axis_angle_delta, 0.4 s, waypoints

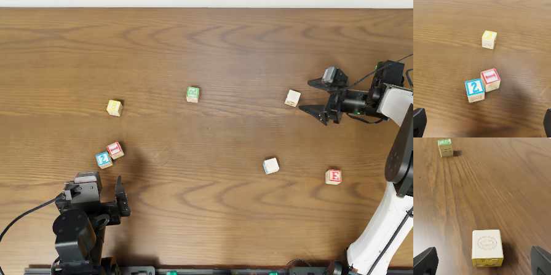R 448 -222 63, 35 84 -41, 92 -38 -1, 70. L 205 270 133, 88 9 -48, 10 -99 0, 89. Camera 38 36 920, 33 0 -95, 0 -100 0

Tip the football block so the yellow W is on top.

right position: 1.1 2.2 -3.8; rotation: -0.04 0.71 0.71 1.1; gripper: 7.0
